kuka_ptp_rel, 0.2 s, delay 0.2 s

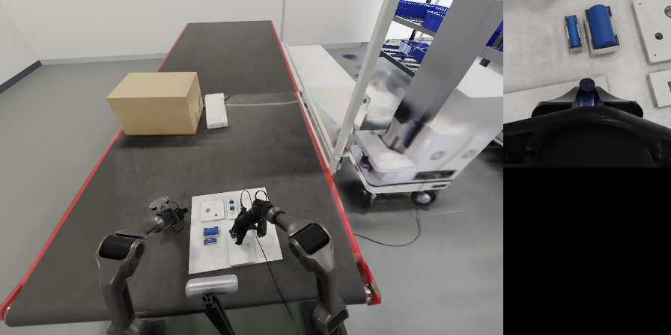R joints 28 116 -74 41 44 97, 336 -10 61, 7 58 -81, 99 -12 1, 15. L joints -13 118 -65 54 28 -88, 450 287 23, 50 29 -82, -51 86 0, 60. Camera -122 -68 925, 69 -4 -72, -8 -100 -2

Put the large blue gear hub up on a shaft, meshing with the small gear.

R: PTP_REL {A1 0.18, A2 0.35, A3 0.06, A4 0.34, A5 -0.42, A6 -0.29}
R: GRIP(0.0)
L: PTP_REL {A1 -0.15, A2 0.21, A3 -0.56, A4 -0.03, A5 0.83, A6 -0.17}
L: GRIP(19.8)
